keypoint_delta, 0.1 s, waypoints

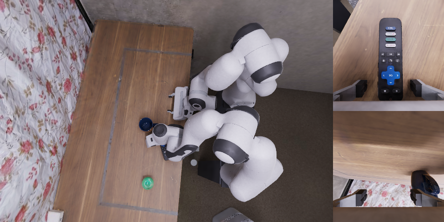R 21 1148 347, -88 46 12, -9 10 -99, 78. L -24 1232 126, 3 100 -9, -95 0 -31, 76. Camera 1252, 0 97 25, 100 0 0

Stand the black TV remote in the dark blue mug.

R500499501500502498500499498 L496503499496501502506499502
